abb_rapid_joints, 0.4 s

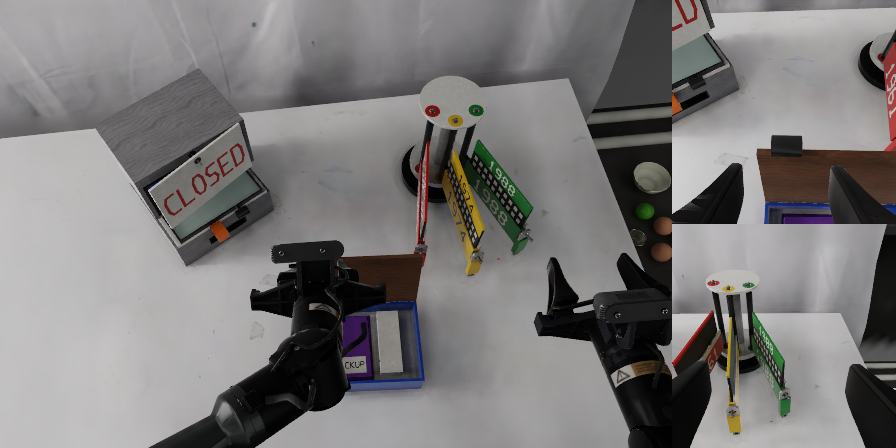R joints -1 35 -31 -1 17 1, 247 -307 310, 97 -4 -24, -4 -100 -1, 77. L joints -58 94 -74 49 53 -79, 317 10 234, 76 -7 -65, -8 -100 1, 48. Camera 3 7 944, 47 -3 -88, -11 -99 -2
T_ROB_R: MoveAbsJ [-0.9,34.9,-31.3,-0.9,17.2,0.8], vmax, fine, tool0;
T_ROB_R: g_MoveTo 77.1;
T_ROB_L: MoveAbsJ [-58.5,94.1,-74.2,48.6,52.9,-79.2], vmax, fine, tool0;
T_ROB_L: g_MoveTo 48.2;

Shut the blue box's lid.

T_ROB_R: g_MoveTo 76.9;
T_ROB_L: MoveAbsJ [-54.2,99.0,-74.6,50.4,47.0,-79.9], vmax, fine, tool0;
T_ROB_L: g_MoveTo 49.7;
